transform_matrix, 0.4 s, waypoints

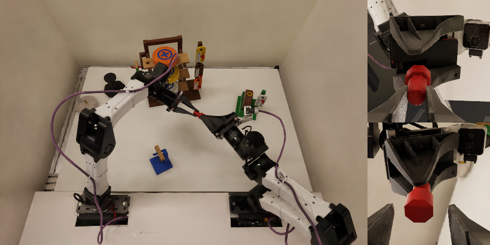R 248 -95 288, 81 57 10, 31 -29 -90, 45. L 275 -54 283, -34 -86 -38, 76 -49 43, 15. Camera -166 -8 964, 50 -1 -86, 0 -100 1
right matrix: 0.488 0.314 0.815 0.248 -0.768 -0.290 0.571 -0.095 0.416 -0.904 0.099 0.288; gripper: 0.045
left matrix: 0.558 0.758 -0.338 0.275 0.144 -0.490 -0.860 -0.054 -0.817 0.431 -0.382 0.283; gripper: 0.015

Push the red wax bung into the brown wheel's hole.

right matrix: 0.490 0.308 0.815 0.253 -0.765 -0.296 0.572 -0.091 0.418 -0.904 0.090 0.289; gripper: 0.044
left matrix: 0.557 0.758 -0.339 0.275 0.142 -0.490 -0.860 -0.054 -0.818 0.431 -0.380 0.283; gripper: 0.000
